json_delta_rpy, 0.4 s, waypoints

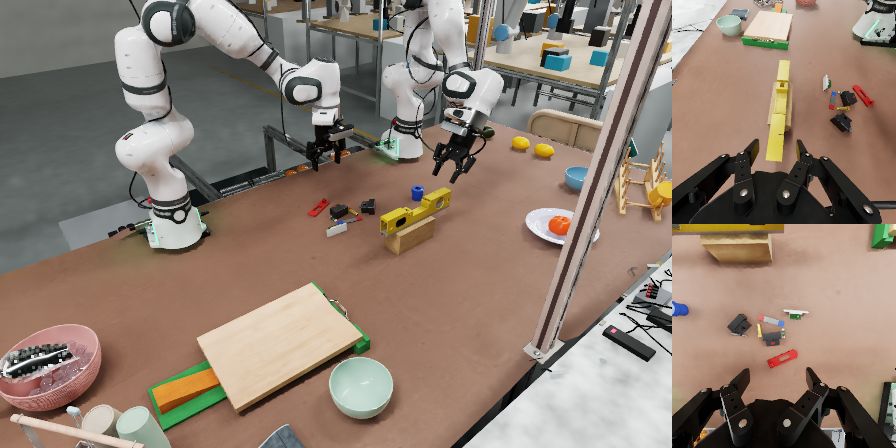R 164 -44 192, -1 -1 -100, 2 -100 1, 89. L 456 212 185, 1 -55 -84, -100 -7 3, 64. Camera 1270 -850 857, -67 51 -55, 61 79 -1

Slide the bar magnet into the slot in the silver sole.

{"right": {"position": {"x": -16.0, "y": 32.8, "z": -13.5}, "rotation": {"roll": 0.3, "pitch": -0.2, "yaw": -0.5}}, "left": {"position": {"x": 7.0, "y": -22.0, "z": -17.6}, "rotation": {"roll": -1.7, "pitch": -2.0, "yaw": -2.9}}}
